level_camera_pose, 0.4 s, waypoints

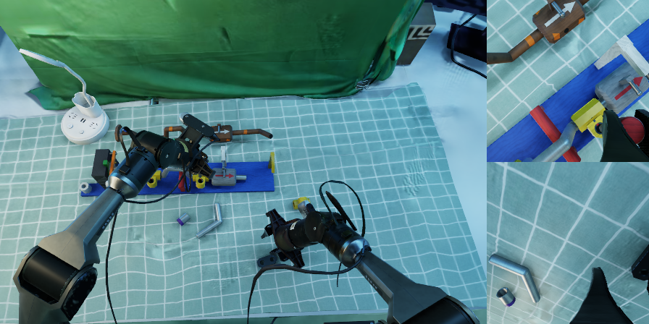R 81 844 181, -39 92 5, 46 24 -85, 39. L -95 756 367, 28 90 34, 79 -2 -61, 18. Camera 902, 1 90 43, 100 -2 0
R520711295461592505546524415039 L476689342528590534579498439018

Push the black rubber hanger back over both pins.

R524714287456589487530501405043 L476689342528590534579498439002
